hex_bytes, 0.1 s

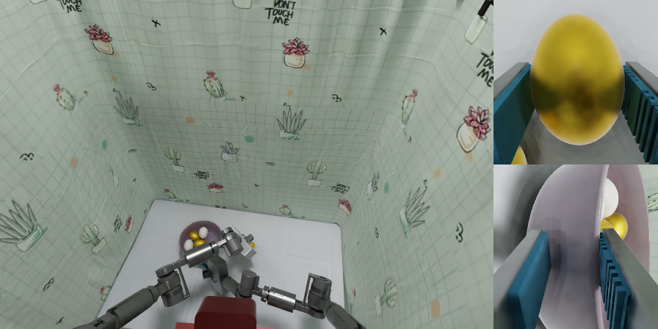R -182 1161 502, -61 46 64, -14 -86 49, 25. L 19 1186 581, 30 92 25, 62 1 -78, 44. Camera 1223, 1 72 69, 100 -1 0

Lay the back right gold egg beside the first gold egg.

800800800800800800BB27F97FE8228008008006ED
